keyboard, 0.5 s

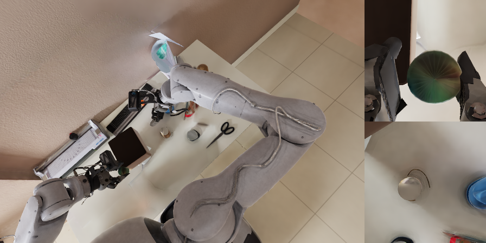R -229 652 276, -66 75 -5, -8 -1 100, 119. L -349 704 44, 49 78 38, 60 1 -80, 37. Camera 903, -14 94 32, 99 15 0

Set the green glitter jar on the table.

L> d25 f84 s78 x37
